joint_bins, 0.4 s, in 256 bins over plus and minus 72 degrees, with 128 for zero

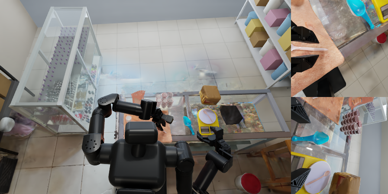R joints 35 -7 -59 -138 -4 40 74, 260 -445 152, 75 30 -59, 37 -93 -1, 103. L joints -77 10 -92 -109 34 63 -41, 279 -158 81, -17 -33 -93, -89 46 0, 29. Camera -146 -36 1357, 47 2 -88, 5 -100 1

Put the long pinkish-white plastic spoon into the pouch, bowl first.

128 128 128 128 128 128 128 255 134 124 123 135 124 124 133 70
